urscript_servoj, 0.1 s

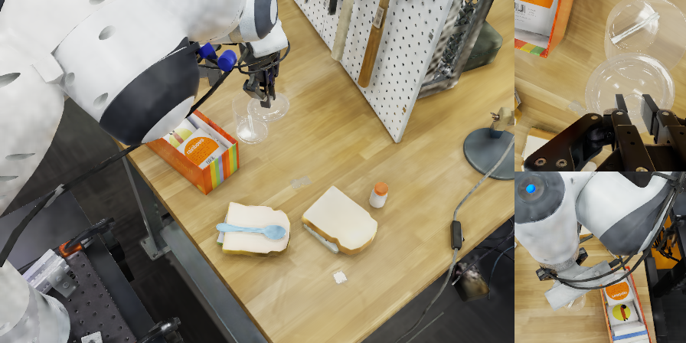R joints -26 42 46 -107 -51 128 107, 618 149 151, 7 -14 -99, 87 50 -1, 20. Camera 147 -454 944, 35 47 -81, 81 -59 0
servoj([-0.4452, 0.7307, 0.8095, -1.8635, -0.8910, 2.2372, 1.8732])
rq_move(196)

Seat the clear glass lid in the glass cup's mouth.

servoj([-0.3838, 0.7215, 0.7828, -1.8480, -0.9420, 2.2270, 1.9398])
rq_move(254)
